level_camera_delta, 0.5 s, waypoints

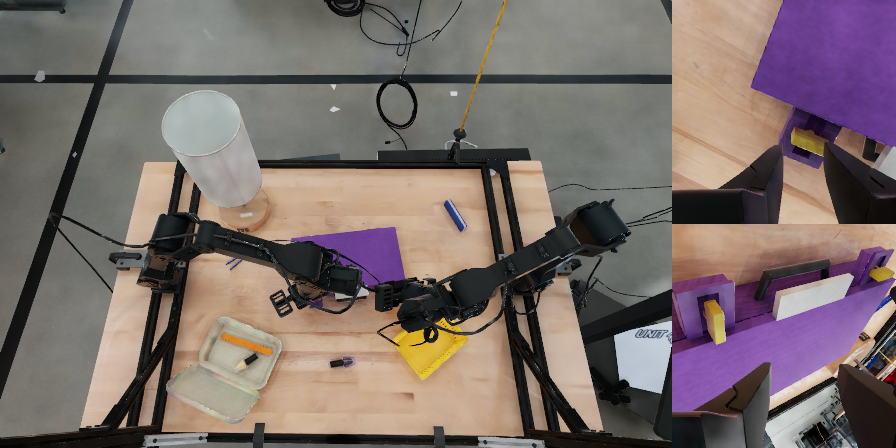R 104 933 258, -63 68 38, -78 -56 -27, 33. L -68 968 245, -3 100 1, 87 2 50, 20. Camera 1055, -1 91 41, 100 1 0

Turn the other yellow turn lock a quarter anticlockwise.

R496489498512500520501 L502501500499576500499
